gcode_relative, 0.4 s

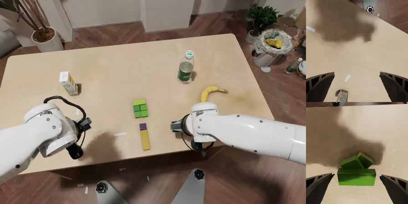R 453 -156 42, 34 -1 -94, 1 100 0, 72. L 428 255 132, 30 17 -94, -48 88 0, 70. Camera 175 13 772, 47 -6 -88, -11 -99 1

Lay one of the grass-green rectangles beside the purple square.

T1 G91 G1 X-0.8 Y-0.2 Z-0.6 A0.0 B0.0 C0.0 S70.0
